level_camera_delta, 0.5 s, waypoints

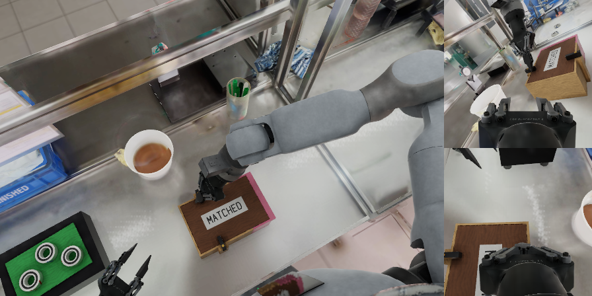R -71 887 224, -45 87 -22, -44 0 90, 0. L -204 843 81, 44 31 84, 65 54 -54, 48. Camera 988, 0 91 40, 100 0 0

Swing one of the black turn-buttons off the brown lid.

R524503528499499500500 L554511525543536549478
